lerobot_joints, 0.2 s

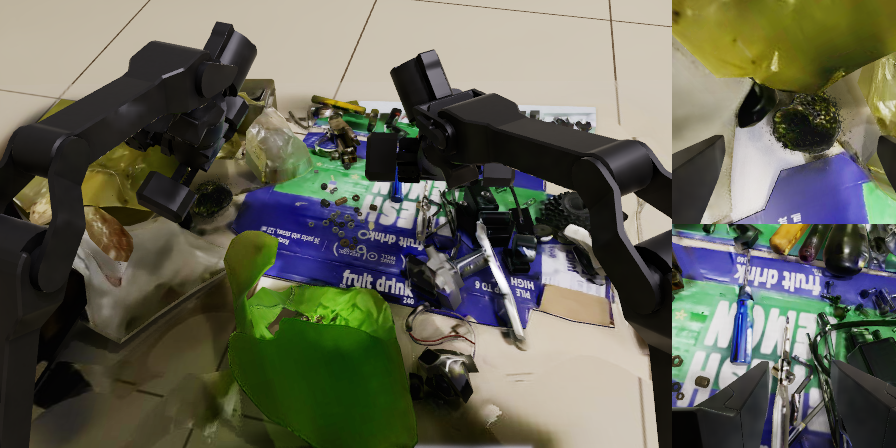R joints 26 121 96 -29 20 24, 510 -126 112, 65 -6 -76, -8 -100 1, 32. L joints -20 126 113 -59 -24 -85, 491 207 123, 40 28 -87, 88 -40 27, 78. Camera -140 -9 699, 68 2 -73, 1 -100 -2
{"right_j1.pos": 26.3, "right_j2.pos": 121.2, "right_j3.pos": 96.3, "right_j4.pos": -28.9, "right_j5.pos": 19.9, "right_j6.pos": 24.0, "right_grip.pos": 37, "left_j1.pos": -19.7, "left_j2.pos": 126.0, "left_j3.pos": 113.3, "left_j4.pos": -59.2, "left_j5.pos": -23.7, "left_j6.pos": -85.0, "left_grip.pos": 91}

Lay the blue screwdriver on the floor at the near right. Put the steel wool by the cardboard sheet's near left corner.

{"right_j1.pos": 28.1, "right_j2.pos": 131.8, "right_j3.pos": 107.2, "right_j4.pos": -30.4, "right_j5.pos": 20.9, "right_j6.pos": 26.7, "right_grip.pos": 38, "left_j1.pos": -20.4, "left_j2.pos": 136.2, "left_j3.pos": 126.3, "left_j4.pos": -65.4, "left_j5.pos": -23.2, "left_j6.pos": -93.1, "left_grip.pos": 90}
